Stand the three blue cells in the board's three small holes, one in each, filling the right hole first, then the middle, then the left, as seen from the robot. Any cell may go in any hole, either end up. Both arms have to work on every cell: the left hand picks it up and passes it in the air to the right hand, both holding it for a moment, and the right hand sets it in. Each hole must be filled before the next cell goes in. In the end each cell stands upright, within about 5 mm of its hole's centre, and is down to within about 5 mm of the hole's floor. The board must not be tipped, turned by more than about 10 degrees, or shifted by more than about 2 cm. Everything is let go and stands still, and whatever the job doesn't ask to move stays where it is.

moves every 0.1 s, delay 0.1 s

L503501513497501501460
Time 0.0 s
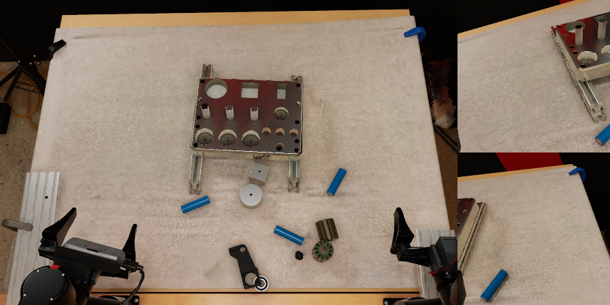C569 R572690297497542591600510499100 L437687294515543589596514476100

L507503526494501501460
L514505535491502501460
L519504539491501501469
L522503539492501501482
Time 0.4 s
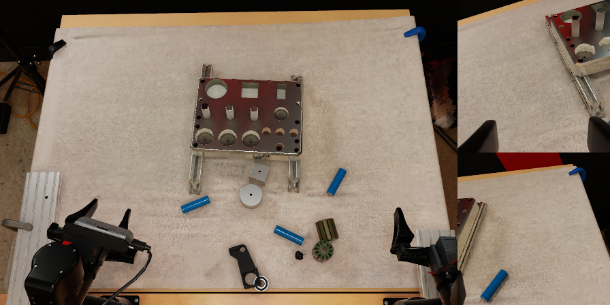C569 R572690297497542591600510499100 L440691303517553583595514472041

L527501536493500500494
L531501532493501500500
L535502530492501499500
L537503526492500500500
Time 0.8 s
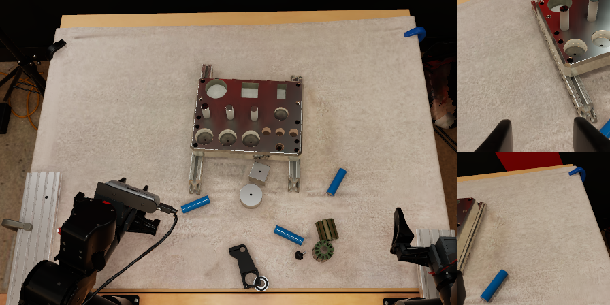C569 R572690297497542591600510499100 L449694313517563576594513468036

L539503523492500500500
L541504521492501500500
L542505518492501500500
L543506515492501499500
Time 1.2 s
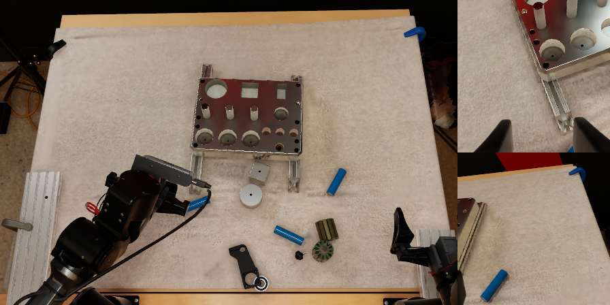C569 R572690297497542591600510499100 L462698319516572567593512465036

L544506513492500499500
L544508510491500500500
L544507508491501500500
L543509506490501501500
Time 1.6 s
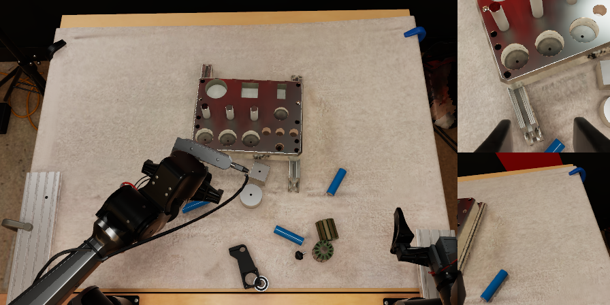C569 R572690297497542591600510499100 L476702323516580558592510462036

L544510504490501501500
L545510503490501501500
L545510501489501501500
L545510500489501501500
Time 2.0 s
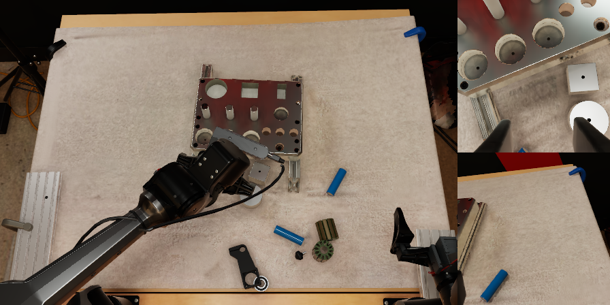C569 R572690297497542591600510499100 L490706325513586549591509460036

L546511499489502500500
L545511498489502500500
L545511497488502500500
L545512497488502500500
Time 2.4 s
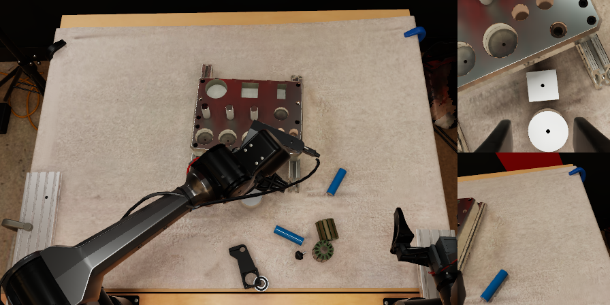C569 R572690297497542591600510499100 L504710325512591539590507457036

L545512497488502501500
L545513497488502501500
L544513496488502501500
L543513496488501501500
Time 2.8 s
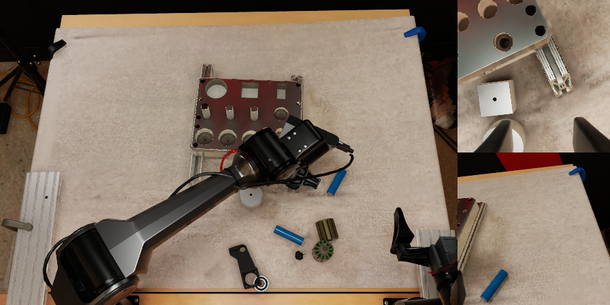C569 R572690297497542591600510499100 L518715325510596527589503454036

L543514496488501501500
L542514495488502501500
L539514495489502501500
L528510495492501500500
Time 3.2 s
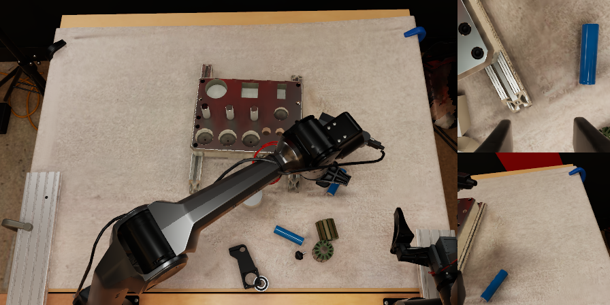C569 R572690297497542591600510499100 L532721325509598515588500452036

L521510495493500500500
L518509496495500500500
L517509496495500500500
L515509496496501500500
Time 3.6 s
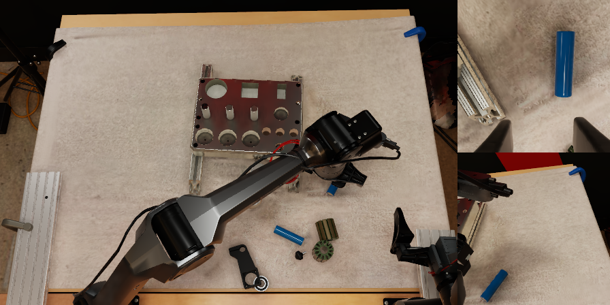C569 R572690297497542591600510499100 L538725325507599510588499452036

L513507495496500499500
L511505496497500499500
L511504496497500499500
L510503496497500499500
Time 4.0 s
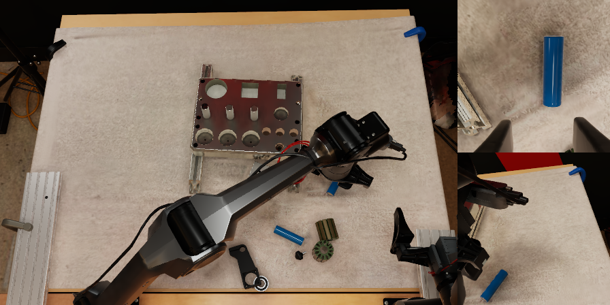C569 R572690297497542591600510499100 L541728325507599508587498451036

L510504496497500499500
L509503496
L507501496
L505500496
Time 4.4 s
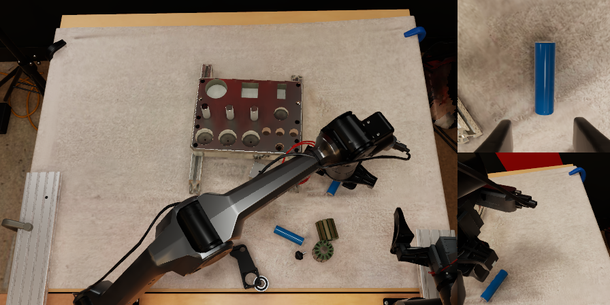C569 R572690297497542591600510499100 L543730325507600506587497451036

L504498496
L503498496
L503498496
L503498496
L503498496
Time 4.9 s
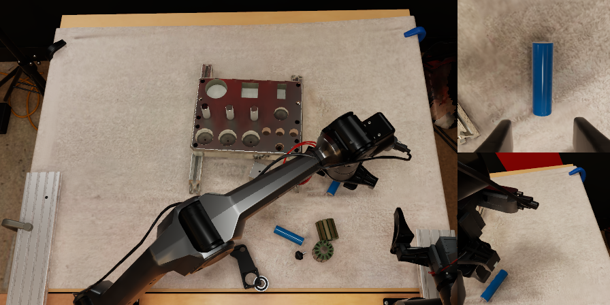C569 R572690297497542591600510499100 L543730324507600505587497451036

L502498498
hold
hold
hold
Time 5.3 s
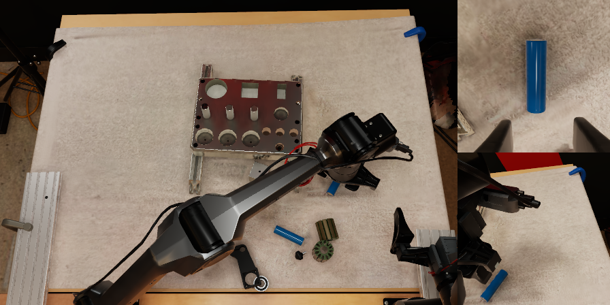C569 R572690297497542591600510499100 L544730324508600505587496451036

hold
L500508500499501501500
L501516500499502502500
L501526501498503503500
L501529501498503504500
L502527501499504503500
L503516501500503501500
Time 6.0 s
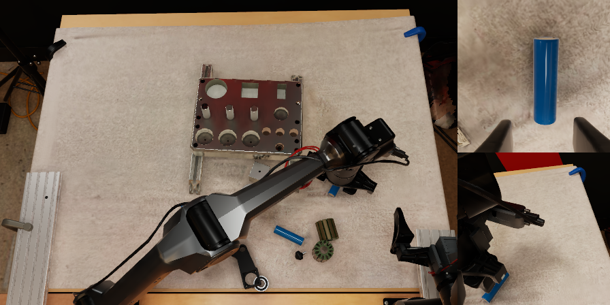C569 R572690297497542591600510499100 L543739323502600501587499451036

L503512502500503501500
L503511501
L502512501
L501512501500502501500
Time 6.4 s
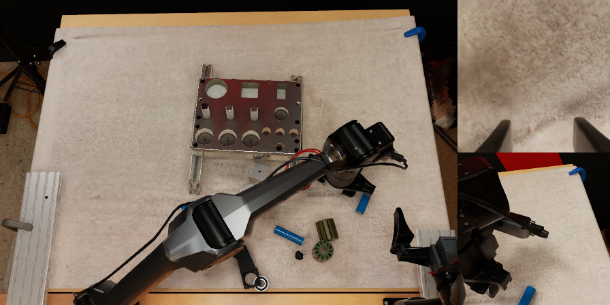C569 R572690297497542591600510499100 L544742323502600501587499450036

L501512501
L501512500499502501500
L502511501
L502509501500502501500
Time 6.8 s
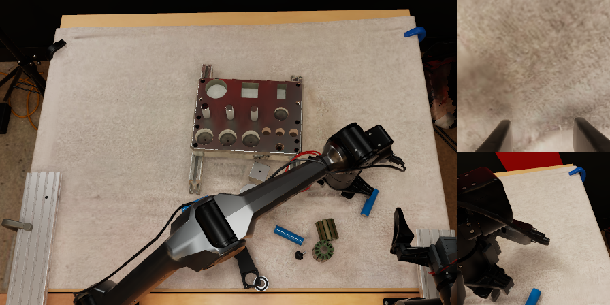C569 R572690297497542591600510499100 L544746323500600500586500450036

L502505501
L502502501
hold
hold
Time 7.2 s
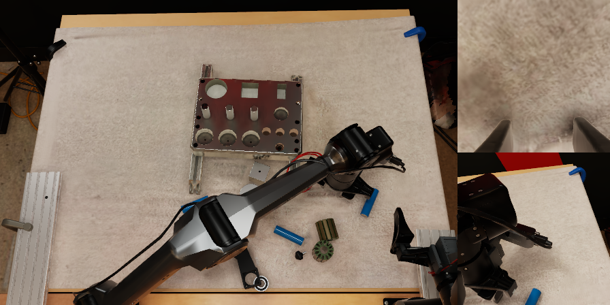C569 R572690297497542591600510499100 L544747324500600500586500450036

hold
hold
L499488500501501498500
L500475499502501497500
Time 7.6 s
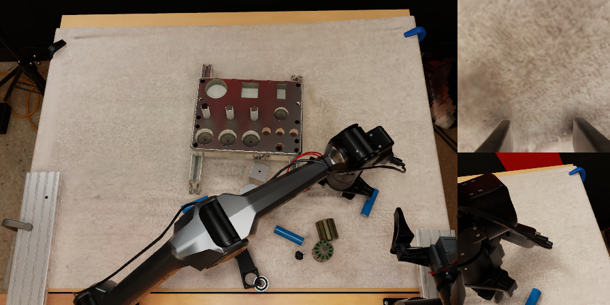C569 R572690297497542591600510499100 L544747323500600500586500449036

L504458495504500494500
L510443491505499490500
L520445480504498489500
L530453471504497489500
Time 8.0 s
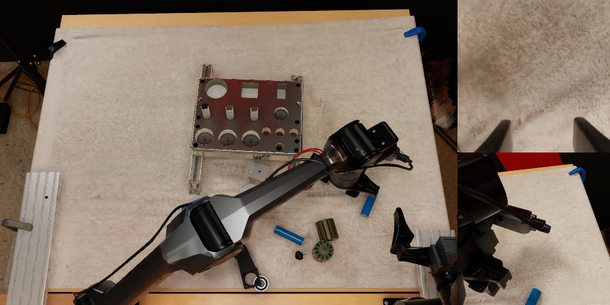C569 R572690297497542591600510499100 L547733321508600504585495448036

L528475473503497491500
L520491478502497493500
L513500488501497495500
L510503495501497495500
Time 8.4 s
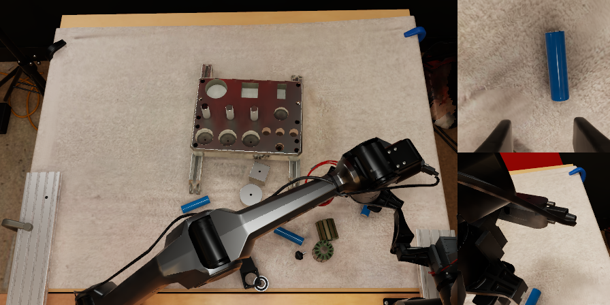C569 R572690297497542591600510499100 L555728312515599507585491448036

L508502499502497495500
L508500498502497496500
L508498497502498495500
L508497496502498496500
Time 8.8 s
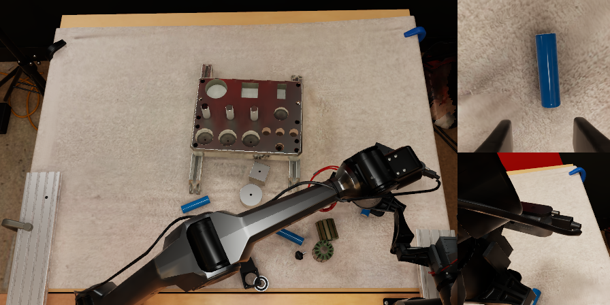C569 R572690297497542591600510499100 L557730311518598508586489450036

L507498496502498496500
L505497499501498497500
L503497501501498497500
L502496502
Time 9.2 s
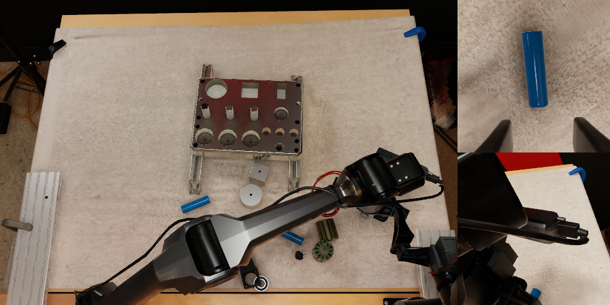C569 R572690297497542591600510499100 L558731310519598508586487450036

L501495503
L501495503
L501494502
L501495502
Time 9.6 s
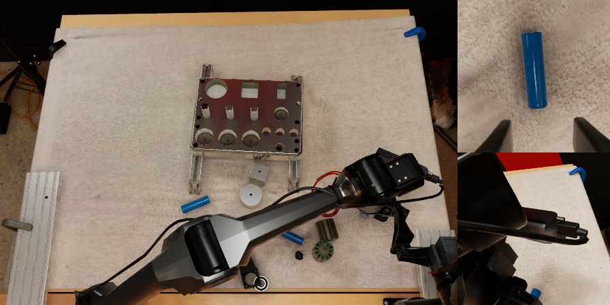C569 R572690297497542591600510499100 L559730310521597509586486451036

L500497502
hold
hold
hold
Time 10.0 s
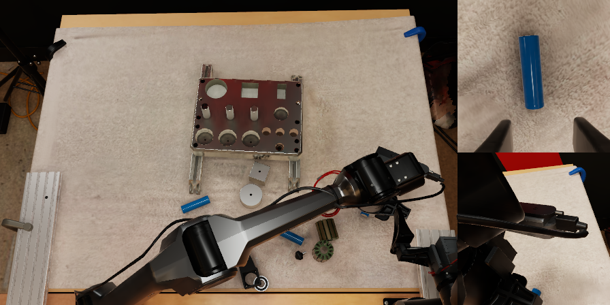C569 R572690297497542591600510499100 L559730310522597509586486451036

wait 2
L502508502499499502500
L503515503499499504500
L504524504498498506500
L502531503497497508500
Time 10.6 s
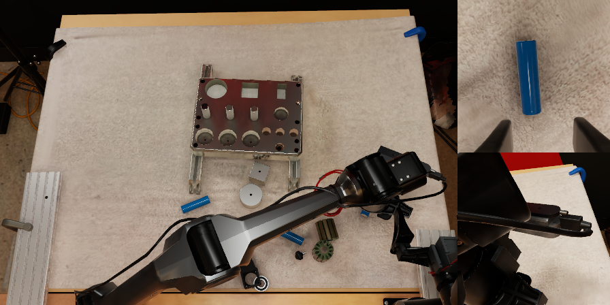C569 R572690297497542591600510499100 L561732311521597509587486452036

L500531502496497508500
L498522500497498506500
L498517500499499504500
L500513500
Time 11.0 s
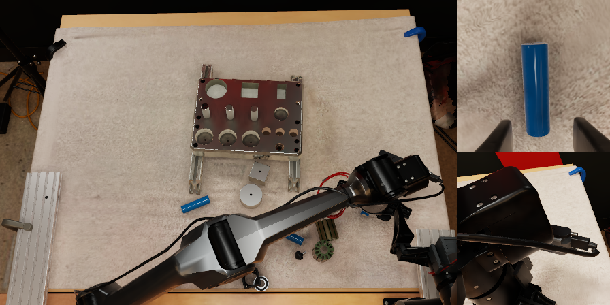C569 R572690297497542591600510499100 L561740311514599506589491455036

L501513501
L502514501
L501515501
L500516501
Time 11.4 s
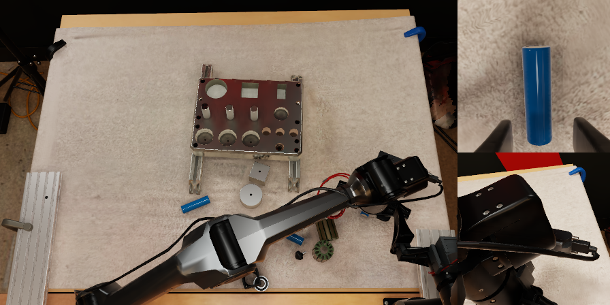C569 R572690297497542591600510499100 L561742312514599507589491455036

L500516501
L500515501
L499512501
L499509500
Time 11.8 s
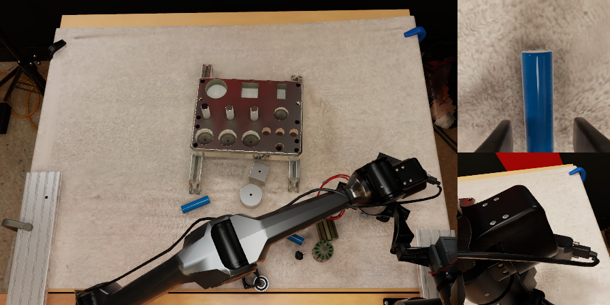C569 R572690297497542591600510499100 L562744312514599507589491455036

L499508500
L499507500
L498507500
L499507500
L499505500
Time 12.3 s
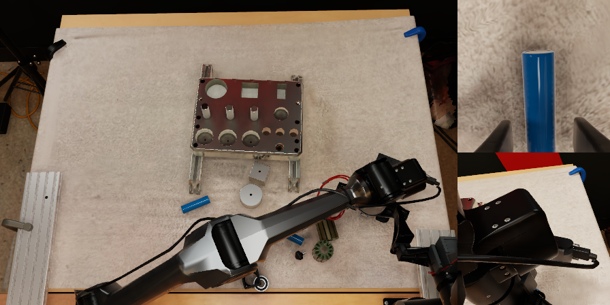C569 R572690297497542591600510499100 L561745312513599507589491455036

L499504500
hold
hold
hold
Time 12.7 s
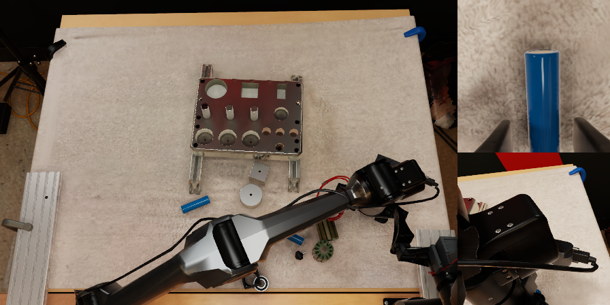C569 R572690297497542591600510499100 L561746312513599507589492455036

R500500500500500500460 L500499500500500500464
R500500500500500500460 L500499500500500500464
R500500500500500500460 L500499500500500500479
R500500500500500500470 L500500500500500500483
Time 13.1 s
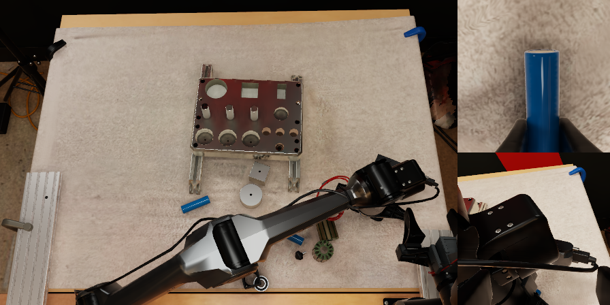C569 R572690297497542591600510499053 L561746312513599507589492455018

R500500500500500500483 L500499500500500500483
R500500500500500500495 L500499500500500500483
hold
hold
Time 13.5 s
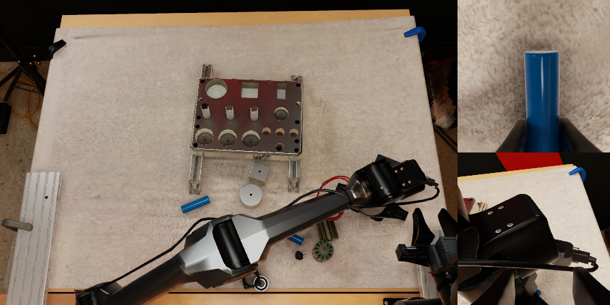C569 R572690297497542591600510499036 L561746312513599507589492455018

hold
L497488500500501499490
L494476499
L487466499504508494490
L482458500507514490490
L477460504509518487490
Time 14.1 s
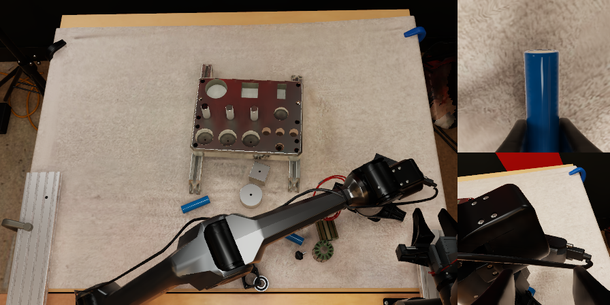C569 R572690297497542591600510499036 L557739310515599508586491450018

L476463508510520484490
L472469510510520484490
L469474509510520485490
R496502513 L467479509510521485490
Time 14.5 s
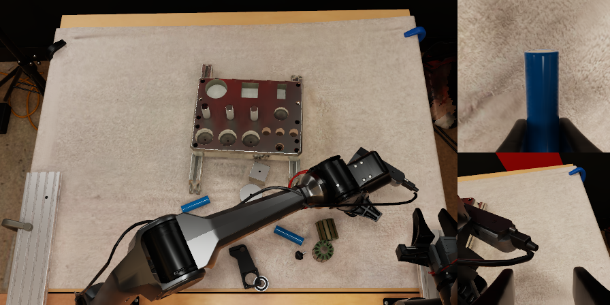C569 R572690297497542591600510499036 L547729313532594513572485432018

R491505525 L466482508510521485490
R484506532500495500500 L466485508510521484490
R479506532501490499500 L465486509510521484490
R475504527502482498500 L465488509511522484490
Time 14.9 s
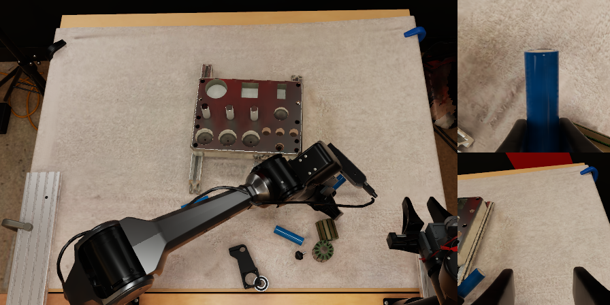C569 R567692304491543590599510505036 L534726316548587513554482418018

R470503523502477498500 L464489509511522485490
R468502519502475497500 L464490508511522485490
R467502516501475497500 L464491507511522485490
R467502514501475497500 L463491507511522484490
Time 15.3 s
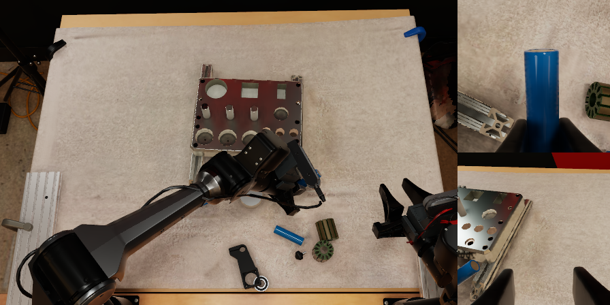C569 R557693311469542585595508531036 L520724319563577508532484407018

R468503513502475498500 L463491507511522484490
R467501512502475498500 L462489506511522484490
R467500511502475498500 L462489505511522485490
R466499511502475498500 L463486504512522485490
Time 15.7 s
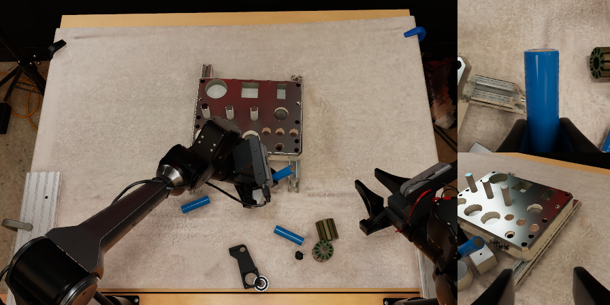C569 R547696314448544573583506556036 L507722323575566501509490401018

R465497510503475498500 L464485503511522485490
R464496509504474498500 L477488499507516489490
R465497509504474498500 L490491497503510493490
R465497509504474499500 L499496496500505496490
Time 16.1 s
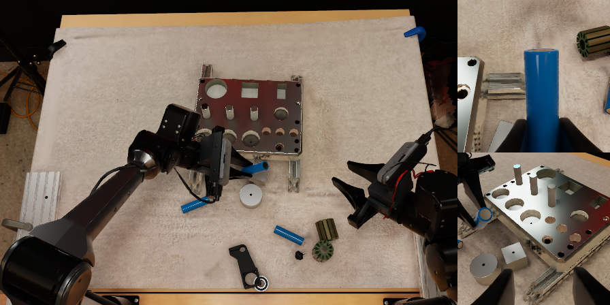C569 R536696317430545556564504577036 L498718325582557493492500400018

R465498508503475499500 L501498497500503497490
R465499508503475499500 L501498497499502497490
R465500508503474499500 L502498497499502497490
R465502507503474499500 L501499498
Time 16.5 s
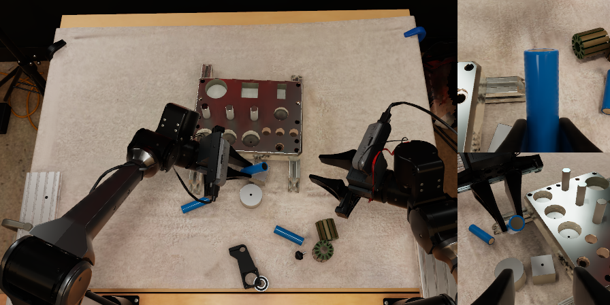C569 R525698319418546535541503591036 L498718324583556492490499400018

R467501506503476499500
R477501503502482499500
R481503502501488499500
R483505501500493500500
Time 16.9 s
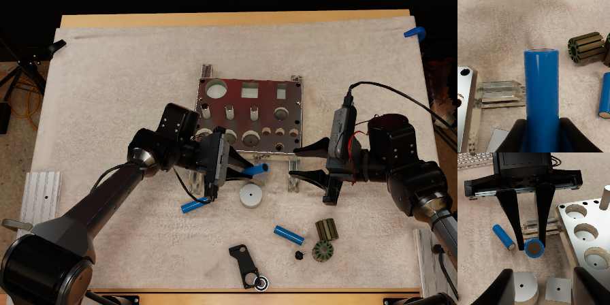C569 R516698321413546518520500598036 L499718323583554490489499401018

R484505502500495500500
R486504503500496500500
R488501505500497500500
R489501505501497500500
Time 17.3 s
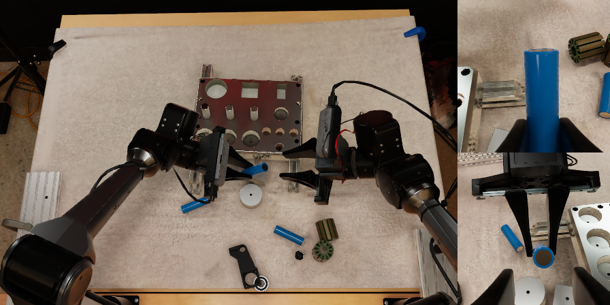C569 R512700321413547513515501599036 L498718324583554491489499401018

R490501505
R490502504501498501500
R491501504
R494500504
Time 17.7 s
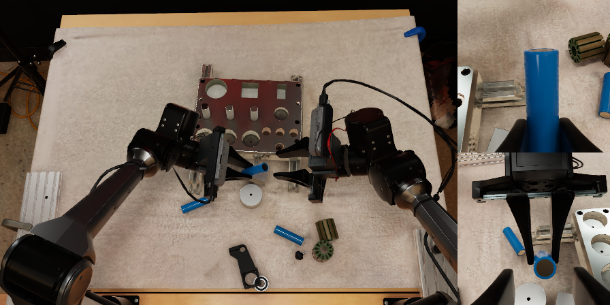C569 R509701322412547511512501599036 L498718324583554491489499401018

R496500504
R498499504
R498499503
R498499503
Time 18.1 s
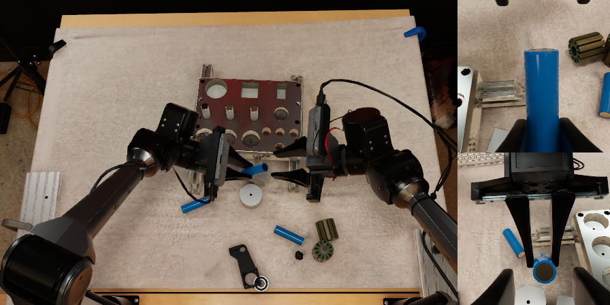C569 R509701322412546510512501599036 L498718324583554491489499401018

R498499503
R498499502
hold
hold
hold
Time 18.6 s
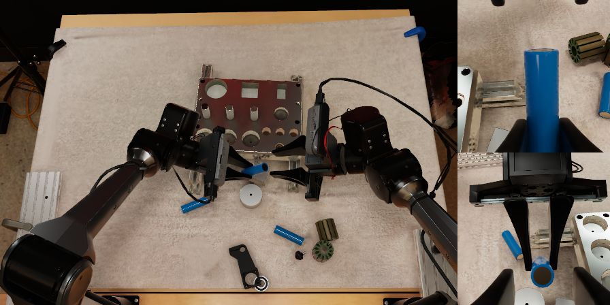C569 R508701322412546510512501599036 L498718324583554491489499401018

hold
R497504501500499499500
R493508501
R490512501
R489513501
R490514500
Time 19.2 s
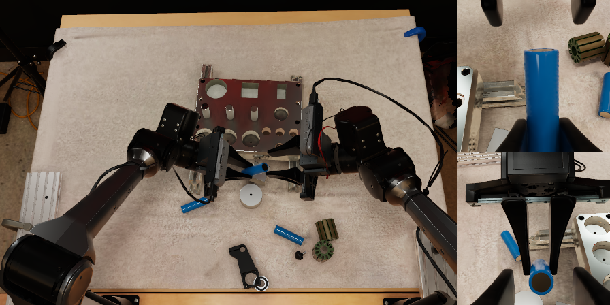C569 R505703323412546510511499599036 L498718324583554491489499401018

R494512499
R496511499
R497511499
R496512498
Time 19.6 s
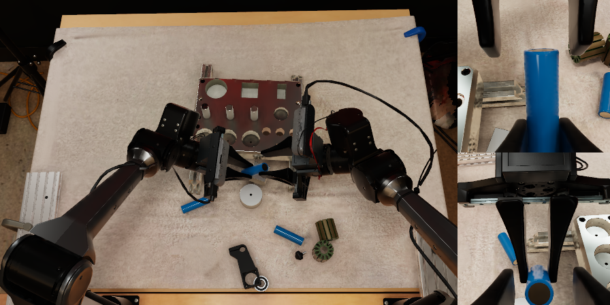C569 R503706324412546510511500599036 L498718324583554491489499401018

R496512498
R496512498
R497511498
R498508498
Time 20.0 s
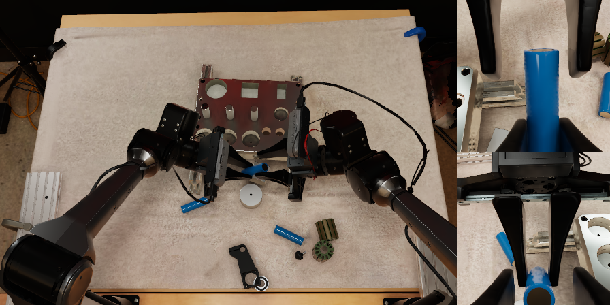C569 R501708324412546510511500599036 L498718324583554491489499401018

R500506497
R501505497
R502505497
R502505497
R502505497
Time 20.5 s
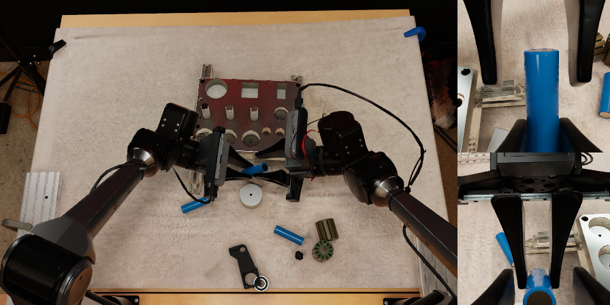C569 R500709324412546510511500599036 L498718324583554491489499401018

R502504498
R501502499
hold
hold
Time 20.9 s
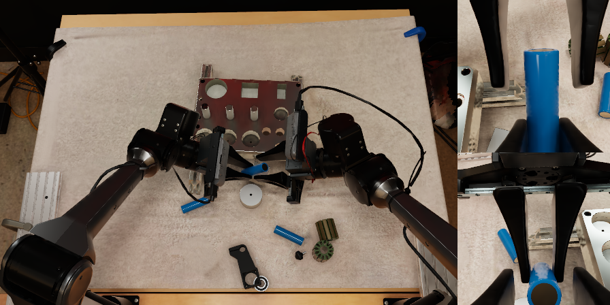C569 R501710323412547510511501599036 L498718324583554491489499401018

hold
R500499500500500500464
R500500500500500500464
R500500500500500500479
R500499500500500500483
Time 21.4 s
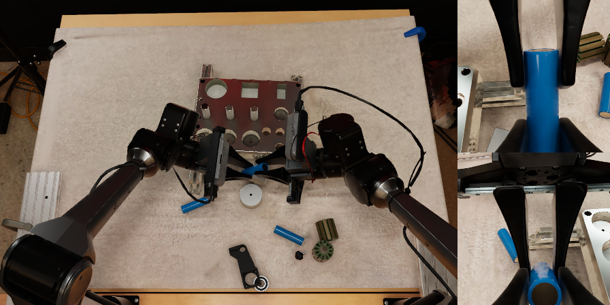C569 R501710323412547510511501599018 L498718324583554491489499401018

R500500500500500500483
R500500500500500500483
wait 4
L500500500500500500518
L500500500500500500518
L500500500500500500514
hold
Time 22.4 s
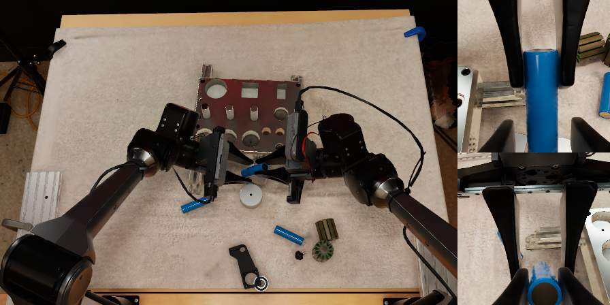C569 R501710323412547510511501599018 L498718324583554491489499401034

hold
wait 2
L491495500500499502500
L483491500500498504500
R507494503499501498490 L476489500500495511500
